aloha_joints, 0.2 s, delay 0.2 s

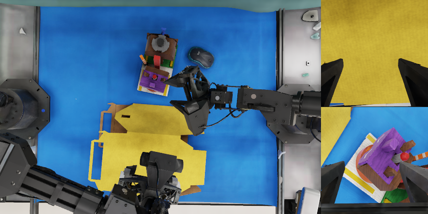R joints -8 -3 43 -7 0 -34, 58 -40 132, 11 75 -65, 79 33 52, 64. L joints -26 31 -26 9 95 -102, -171 27 150, 22 10 -97, -21 -97 -15, 63. Camera 3 -3 722, 2 0 -100, 2 -100 0
[-0.448, 0.547, -0.456, 0.158, 1.651, -1.782, 0.99, -0.133, -0.050, 0.756, -0.127, -0.003, -0.600, 0.99]

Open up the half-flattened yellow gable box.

[-0.552, 0.624, -0.582, 0.184, 1.697, -1.919, 0.99, -0.109, -0.016, 0.657, -0.020, 0.151, -0.802, 1.00]
